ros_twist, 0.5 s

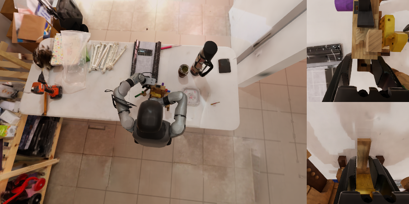R 208 8 39, 17 -3 -98, 12 99 -1, 20. L 325 51 85, -4 -53 -85, -99 12 -3, 32. Camera -8 -13 1044, 21 3 -98, 12 -99 -1

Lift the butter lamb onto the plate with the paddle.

right_twist: {linear: {x: -0.021, y: 0.002, z: 0.003}, angular: {x: 0.00, y: 0.00, z: 0.00}}
right_gripper: {position: 0.006}
left_twist: {linear: {x: 0.005, y: -0.008, z: 0.014}, angular: {x: 0.00, y: 0.00, z: 0.00}}
left_gripper: {position: 0.017}
